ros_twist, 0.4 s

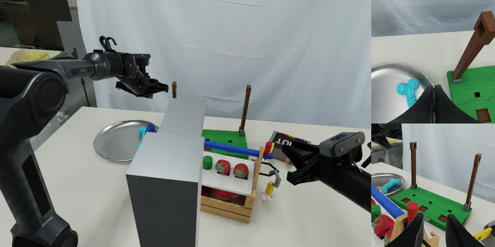R 263 -175 232, 77 62 -13, 63 -78 1, 20. L 479 235 217, 70 -5 -72, -3 -100 4, 0. Camera -176 -22 566, 81 17 -56, 20 -98 0

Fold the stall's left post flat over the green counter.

right_twist: {linear: {x: 0.270, y: -0.007, z: -0.009}, angular: {x: -0.41, y: 0.14, z: -0.26}}
right_gripper: {position: 0.000}
left_twist: {linear: {x: 0.130, y: -0.075, z: -0.040}, angular: {x: 0.08, y: -0.14, z: -0.01}}
left_gripper: {position: 0.000}
